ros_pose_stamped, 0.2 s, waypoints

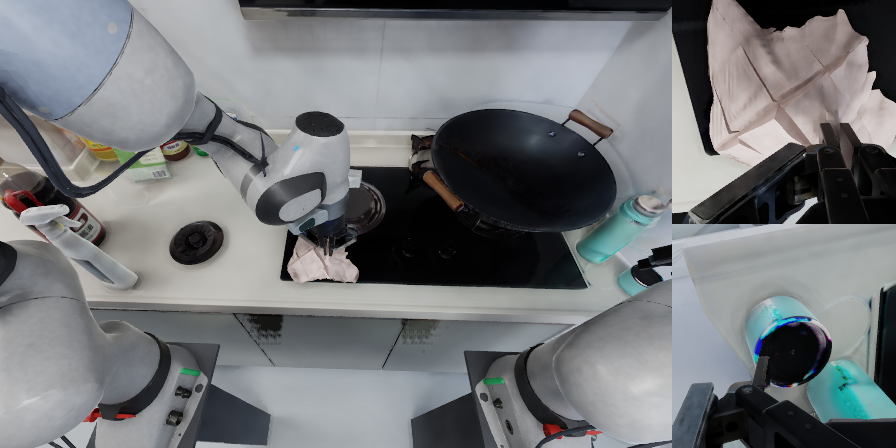R 232 -681 79, 21 26 -94, 12 95 29, 88. L 268 32 81, 1 0 -100, -12 -99 0, 9. Camera -102 -3 687, 59 3 -81, 3 -100 -1
right_pose: {position: {x: 0.2315, y: -0.6813, z: 0.0785}, orientation: {x: 0.075, y: 0.983, z: 0.141, w: 0.095}}
right_gripper: {position: 0.0875}
left_pose: {position: {x: 0.2685, y: 0.0323, z: 0.0806}, orientation: {x: 0.998, y: -0.062, z: 0.006, w: 0.002}}
left_gripper: {position: 0.0086}

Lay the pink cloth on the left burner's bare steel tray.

right_pose: {position: {x: 0.2254, y: -0.7083, z: 0.0795}, orientation: {x: 0.071, y: 0.982, z: 0.144, w: 0.096}}
right_gripper: {position: 0.0880}
left_pose: {position: {x: 0.3239, y: 0.0170, z: 0.0779}, orientation: {x: 0.997, y: -0.072, z: -0.002, w: -0.001}}
left_gripper: {position: 0.0002}
